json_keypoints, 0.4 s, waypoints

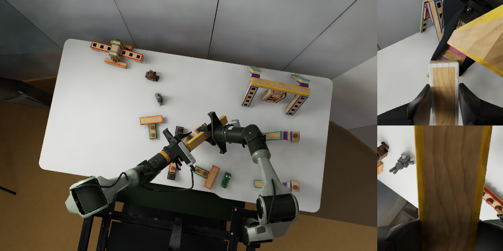R 321 -59 159, 1 71 -71, -77 -44 -45, 31. L 292 -24 153, 68 -59 -44, -66 -75 -1, 31. Camera 210 -23 1295, 11 2 -99, 18 -98 0
{"right": {"points": [320.5, -144.2, 243.9, 341.0, -47.8, 170.8, 301.3, -70.5, 147.7]}, "left": {"points": [210.8, 46.9, 205.7, 275.7, -42.8, 153.0, 309.2, -4.3, 153.4]}}

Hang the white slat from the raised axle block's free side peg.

{"right": {"points": [329.0, -156.7, 245.1, 336.9, -66.5, 165.7, 321.2, -75.2, 156.8]}, "left": {"points": [209.7, 47.2, 205.7, 268.2, -50.0, 153.4, 314.2, 2.3, 153.9]}}
